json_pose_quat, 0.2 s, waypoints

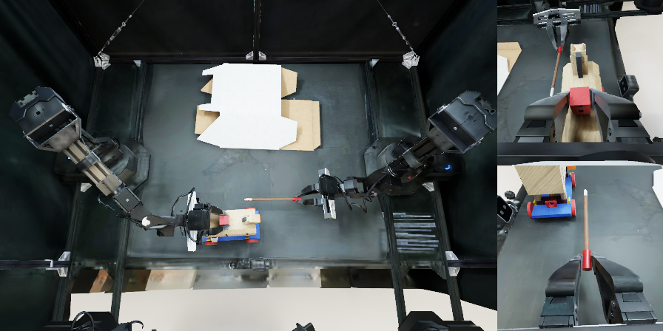R -122 -129 58, -5 89 -45, 100 5 -2, 10. L -203 91 157, 7 -85 -52, -100 -3 -8, 22. Camera -315 26 1022, 30 0 -95, 0 -100 0
{"right": {"position": [-0.122, -0.129, 0.058], "rotation": [0.385, -0.592, -0.613, -0.354], "gripper": 0.010}, "left": {"position": [-0.203, 0.091, 0.157], "rotation": [0.315, 0.614, -0.620, 0.374], "gripper": 0.022}}

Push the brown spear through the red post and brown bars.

{"right": {"position": [-0.158, -0.166, 0.050], "rotation": [0.381, -0.589, -0.615, -0.360], "gripper": 0.000}, "left": {"position": [-0.206, 0.095, 0.141], "rotation": [0.303, 0.615, -0.630, 0.364], "gripper": 0.000}}
